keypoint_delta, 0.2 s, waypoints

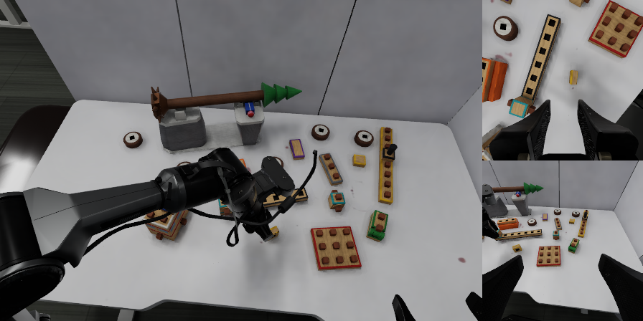R 274 458 75, -3 42 91, 100 2 2, 100. L 28 578 264, 22 97 15, 51 1 -86, 36. Camera 697, 0 82 57, 100 0 0

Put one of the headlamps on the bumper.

R500500500 L524516498498499494509500491
